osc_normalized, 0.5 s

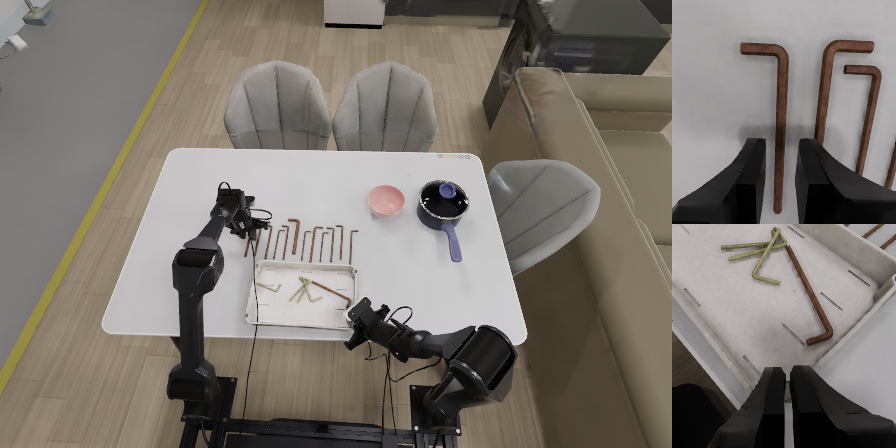R 203 -80 54, 48 50 -72, 72 -69 0, 2. L 486 275 27, 7 -1 -100, -3 -100 0, 19. Camera -140 -42 1045, 56 2 -83, 4 -100 0

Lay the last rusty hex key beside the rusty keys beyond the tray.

[0.000, 0.000, 0.000, 0.000, 0.000, 0.000, 0.94, -0.174, -0.291, 0.093, 0.014, 0.039, -0.429, 0.51]
